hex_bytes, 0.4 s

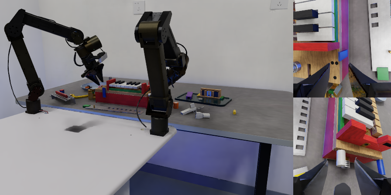R 33 279 1163, -51 61 61, 35 -49 79, 39. L -234 254 1265, 36 91 19, -39 33 -86, 27. Camera 371, 0 26 97, 100 1 0

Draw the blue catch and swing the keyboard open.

7D97E58D07FC8027FA8698068148C3800800800B20
